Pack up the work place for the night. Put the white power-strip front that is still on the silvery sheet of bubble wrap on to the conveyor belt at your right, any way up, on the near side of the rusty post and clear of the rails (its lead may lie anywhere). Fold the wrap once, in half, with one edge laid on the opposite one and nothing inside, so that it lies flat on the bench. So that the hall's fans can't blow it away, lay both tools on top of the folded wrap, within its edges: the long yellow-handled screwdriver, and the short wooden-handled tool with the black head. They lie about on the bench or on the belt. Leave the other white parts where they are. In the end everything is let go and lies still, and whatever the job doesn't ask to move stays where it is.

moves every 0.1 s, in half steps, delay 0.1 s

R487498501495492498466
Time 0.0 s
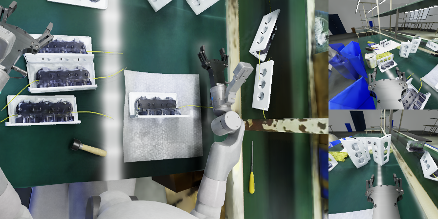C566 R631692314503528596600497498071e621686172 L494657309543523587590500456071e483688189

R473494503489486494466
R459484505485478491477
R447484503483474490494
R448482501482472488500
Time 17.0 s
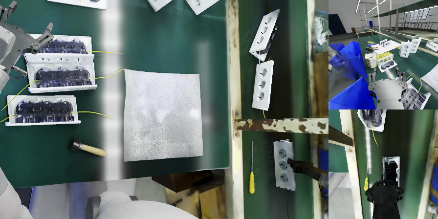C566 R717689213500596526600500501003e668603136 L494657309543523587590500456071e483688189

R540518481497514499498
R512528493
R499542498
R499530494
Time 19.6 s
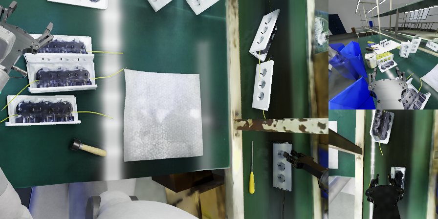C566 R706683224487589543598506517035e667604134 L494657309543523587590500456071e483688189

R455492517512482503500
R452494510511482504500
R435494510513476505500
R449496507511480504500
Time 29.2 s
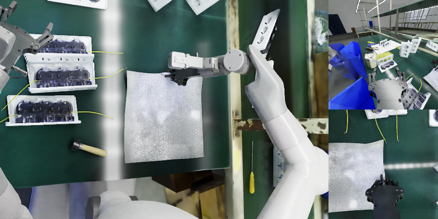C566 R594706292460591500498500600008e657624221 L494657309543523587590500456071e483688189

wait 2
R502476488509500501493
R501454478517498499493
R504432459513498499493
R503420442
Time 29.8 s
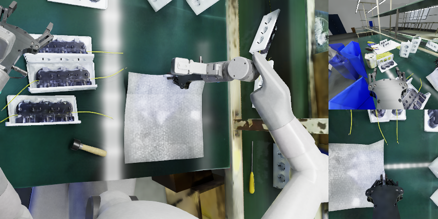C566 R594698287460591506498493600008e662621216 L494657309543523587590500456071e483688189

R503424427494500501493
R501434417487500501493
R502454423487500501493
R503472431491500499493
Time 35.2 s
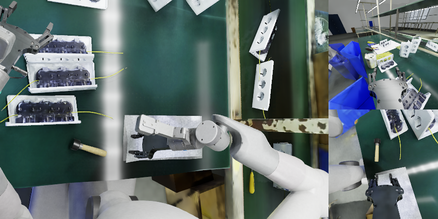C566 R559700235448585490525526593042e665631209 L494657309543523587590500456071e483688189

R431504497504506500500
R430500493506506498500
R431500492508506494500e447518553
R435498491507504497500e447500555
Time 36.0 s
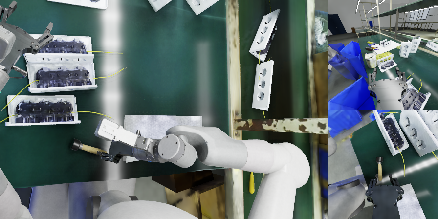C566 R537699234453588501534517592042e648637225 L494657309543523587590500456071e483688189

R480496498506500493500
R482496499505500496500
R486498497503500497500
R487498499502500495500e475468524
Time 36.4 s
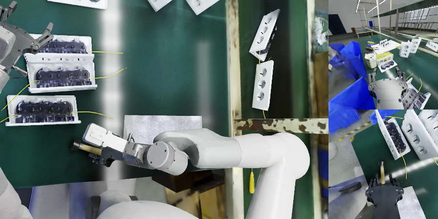C566 R533698233456590504535513593042e642632231 L494657309543523587590500456071e483688189

R487498499e473462524
R490498502505500496500
R493500499505500496500
R495502498
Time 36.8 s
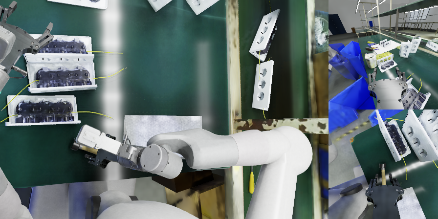C566 R531697233458591506536510593042e638628234 L494657309543523587590500456071e483688189

hold
hold
hold
R497526499
R495550498499498498500
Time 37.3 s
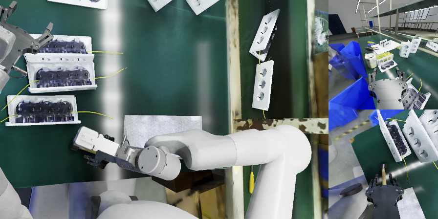C566 R530699234459591508536509593042e637630235 L494657309543523587590500456071e483688189

R493560490495496498500
R492558492496496500500
R495544493
R499532494
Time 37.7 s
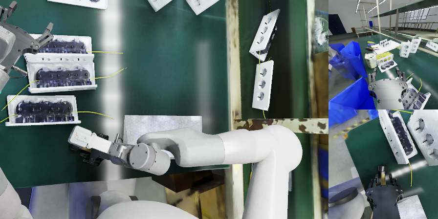C566 R529710233459591505534510594042e635634235 L494657309543523587590500456071e483688189

R498518496500498500470e493498503
R498512496500498500470e493492505
R500504500500500500470
R500502500499500498484
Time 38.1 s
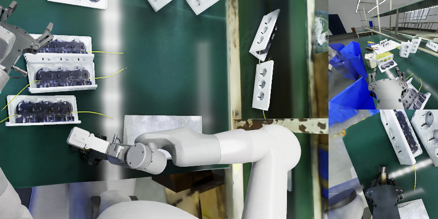C566 R528712232459591504533511594017e634634235 L494657309543523587590500456071e483688189

R500502500499500498485
R500502500500500500485
hold
R500488500
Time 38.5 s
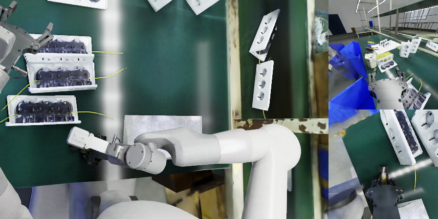C566 R528712232459591504533510594016e634634235 L494657309543523587590500456071e483688189

R502474499
R499456503
R499448503
R497466503
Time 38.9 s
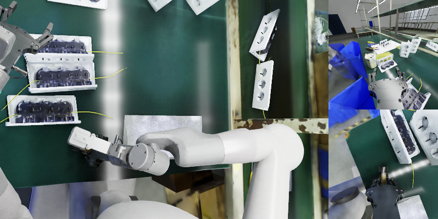C566 R529705232459591503533511594016e634632235 L494657309543523587590500456071e483688189

R498488505
hold
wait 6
R497498493494502507490
R494498487488504514490
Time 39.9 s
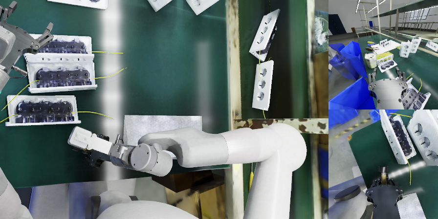C566 R528703232457590503533512594016e637631234 L494657309543523587590500456071e483688189

R504502479482506523490
R511504474480508528490
R540504483485506520490
R566502491490500513490
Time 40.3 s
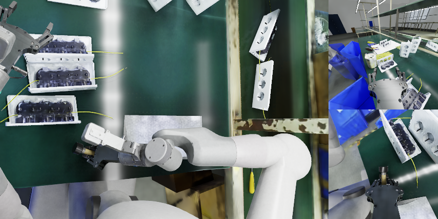C566 R531703229442582495533529590016e648634227 L494657309543523587590500456071e483688189

R574500499494498511490
R546500500496500506490
R545500504500494500490
R560498507503486497490
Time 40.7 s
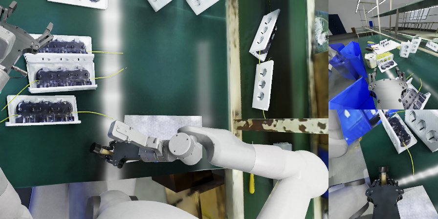C566 R542703228438578491527532591016e659630217 L494657309543523587590500456071e483688189

R574498514504488494490
R548498510501492497490e523486473
R548498510502490495490e520488476
R560494507505486491490
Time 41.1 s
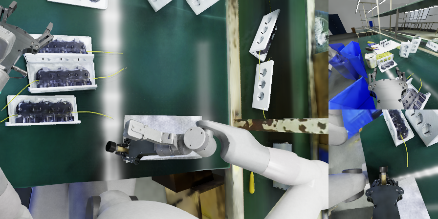C566 R554702230442580487520530593016e665625212 L494657309543523587590500456071e483688189

R571492513507484491490
R546494506504490494490
R546496506505492491490
R562496502506484489490
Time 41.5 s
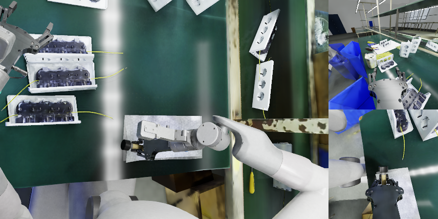C566 R566701232449584485512525596016e668619207 L494657309543523587590500456071e483688189

R571492504508482488490
R545494504506490493490
R541512500506492493490
R556528493507486491490
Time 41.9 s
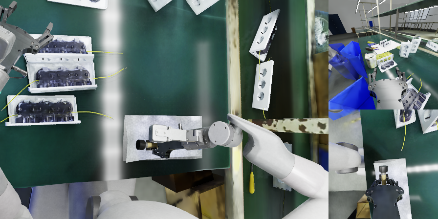C566 R578701233456589485504519598016e671615203 L494657309543523587590500456071e483688189

R543522493504490494490
R514534496e502518495
R501552497e495530509
R496536495498502501514
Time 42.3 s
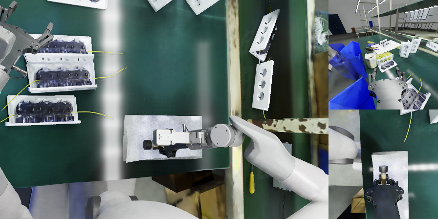C566 R583708233459590485500516599016e672616201 L494657309543523587590500456071e483688189

R498512494497502499514
R498502496498500501511
hold
hold
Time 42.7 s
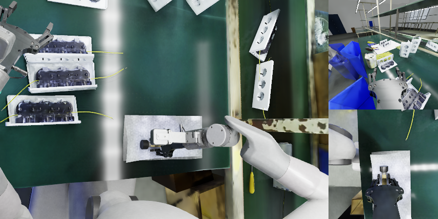C566 R583709232459590485500517599029e671617202 L494657309543523587590500456071e483688189

hold
hold
R504482500
R507460501
R508440508502500499518
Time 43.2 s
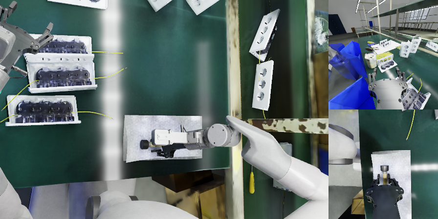C566 R584705232460590484500518598032e672616200 L494657309543523587590500456071e483688189

R510432509502500499518
R505456507503500501511
R501484506
R498496501
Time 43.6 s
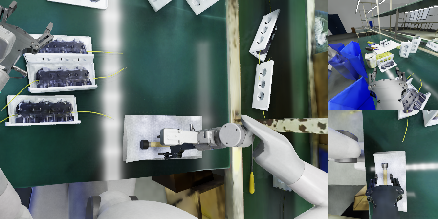C566 R585698233459590485501517599046e674613196 L494657309543523587590500456071e483688189

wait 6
R527504497497508497493
R553510497492516492493
R569514494490520491500
R573514493492522492500
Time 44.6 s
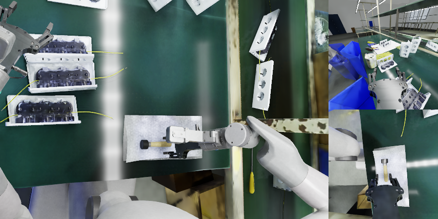C566 R593699232461591484509521597040e675613191 L494657309543523587590500456071e483688189

R575514492492524491500
R543510494495514493500
R543508494496514495500
R563510488494520492500
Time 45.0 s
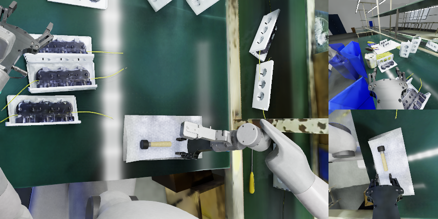C566 R604701230463592485522524594040e677613182 L494657309543523587590500456071e483688189

R572512486493524490500
R569510483494524492500
R571508483496524491500
R571506483496524491500
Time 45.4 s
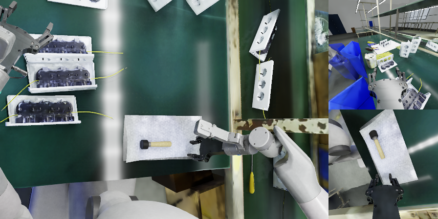C566 R619702227468594487540526588040e678614170 L494657309543523587590500456071e483688189

R567506478496524491500
R567506473496524491500
R562506471497524493500
R563504473499524492500
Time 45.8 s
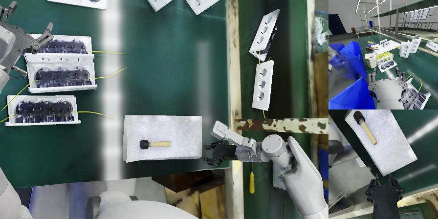C566 R633703222472595490555525579040e677615157 L494657309543523587590500456071e483688189

R564500471498524490500
R557498471498524490500e485488450
R556496469499524492500e482482449
R563498458498524490500
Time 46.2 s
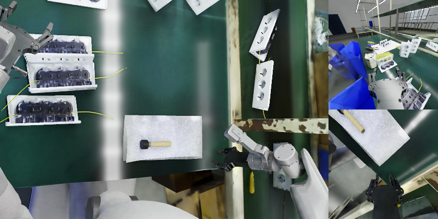C566 R645703217477597494569521569040e673615146 L494657309543523587590500456071e483688189

R557498460498524490500
R553496460497524493500
R555496457497524493500e477472457
R557496456497524493500e477464462
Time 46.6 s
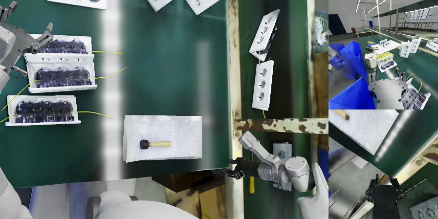C566 R656701209481598497581517555040e669613135 L494657309543523587590500456071e483688189

R559502451495524493500
R560504452495526493500
R554504459498524494500
R558502469497528497500e490474491
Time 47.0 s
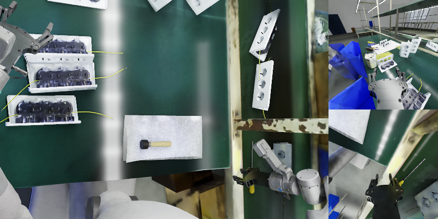C566 R668701201485599497590515541040e665608130 L494657309543523587590500456071e483688189

R568502475495532498500e500472504
R557502480494522496500
R547498482496522500500
R548494484496524502500
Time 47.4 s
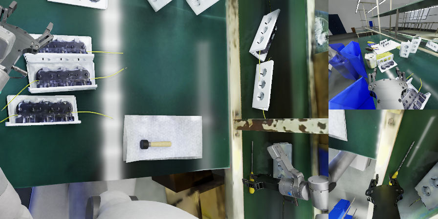C566 R678701197484599498596516522040e664605129 L494657309543523587590500456071e483688189

R546494485498522501500
R527496491498512501500e501480508
R521494493498512501500e501476508
R523494488497512499500
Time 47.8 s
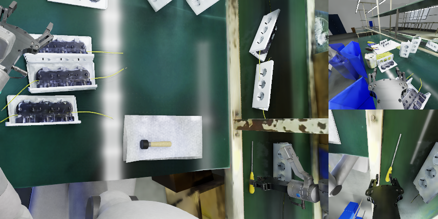C566 R685700195483599499598517510040e664603129 L494657309543523587590500456071e483688189

R524494490497512499500
R520494491498510501500
R515494494500508500500
R515496494500508500500e500482504
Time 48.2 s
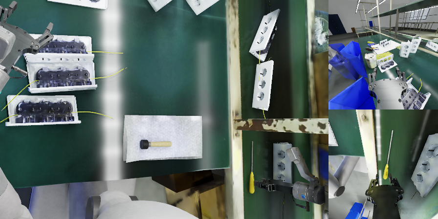C566 R688698194482598499598518504040e664602130 L494657309543523587590500456071e483688189

R517496493500508500500e501480508
R519496488497508499500
R510498493
R505500496
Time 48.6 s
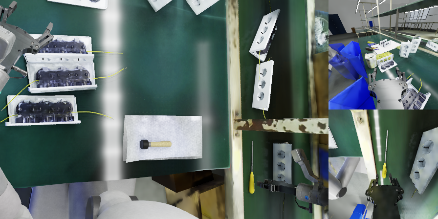C566 R690697193482598501598518499040e664600131 L494657309543523587590500456071e483688189

R503500497
R503500497
R503502497
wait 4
R497524499
R495548498
R492554501498500501500
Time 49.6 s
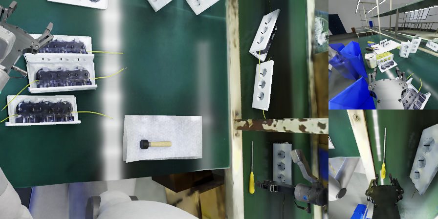C566 R691702192483599500598517498040e665601131 L494657309543523587590500456071e483688189

R492550501
R494530502e509496516
R497520503e506490515
R500522500
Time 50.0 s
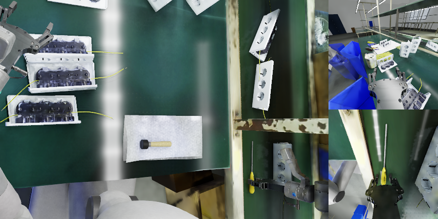C566 R690710193483598500598517498040e667603134 L494657309543523587590500456071e483688189

R497518499499498498473
R497510499500498500473
R494504502501500502471
R497500503500500500484
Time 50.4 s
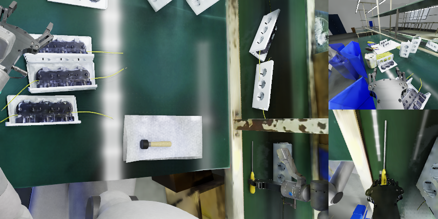C566 R690712192483599499599517498017e667603135 L494657309543523587590500456071e483688189

R497500503500500500484
R497500503500498500484
R497500503
R497490503
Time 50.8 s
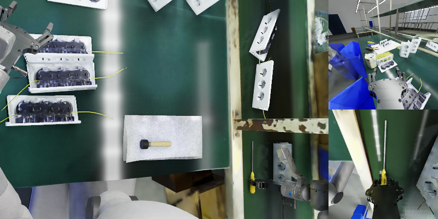C566 R690712192483599499599517498017e667602135 L494657309543523587590500456071e483688189

R497480503
R501468502
R501460502e491472495
R501474502e494476501
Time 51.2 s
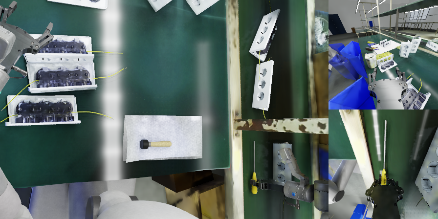C566 R689706193483599499599517499017e666601134 L494657309543523587590500456071e483688189

R501492497
hold
hold
hold
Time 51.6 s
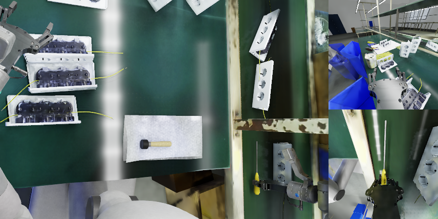C566 R689706193483599499599517499017e666599134 L494657309543523587590500456071e483688189

R480492515506498508490
R460484528509494516490
R446482527509492520490
R437484525507492521490
R441486519506492519490
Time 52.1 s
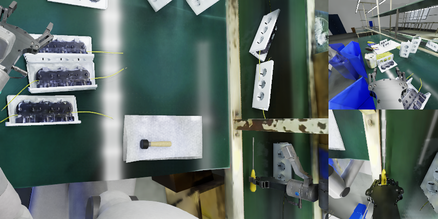C566 R679702198470595503595530504017e666599134 L494657309543523587590500456071e483688189

R438490513504490515490
R431494508504488514490e500488504
R426496505504486514490e499488503
R500500500500500500490
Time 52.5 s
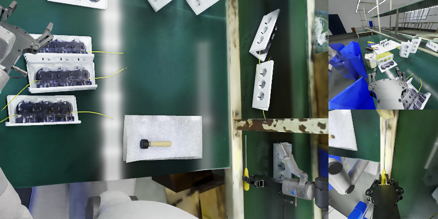C566 R671702200463593504593536509017e666599135 L494657309543523587590500456071e483688189

R500500500500500500490
R493498505
R495500504
hold
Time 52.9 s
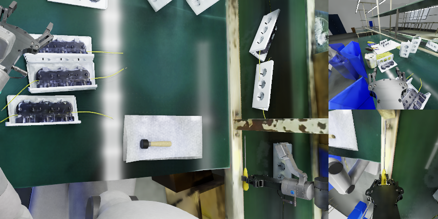C566 R672702199463593504593536508017e666600134 L494657309543523587590500456071e483688189

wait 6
Re498526486
Re495554474
R499496507e492566471
R501498506e492562475
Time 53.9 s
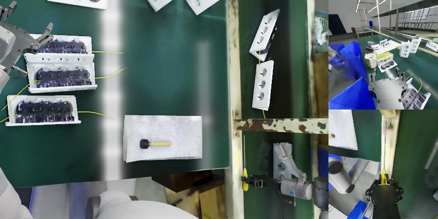C566 R672701200464593504593536510017e666605132 L494657309543523587590500456071e483688189

R496502500
R492506492
R496506491
R498504494
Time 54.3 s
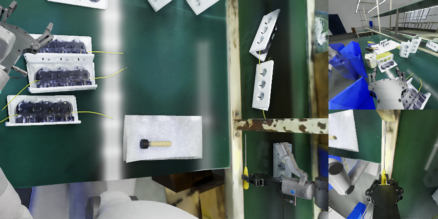C566 R672701200463593505593536509017e665610130 L494657309543523587590500456071e483688189

hold
hold
hold
hold
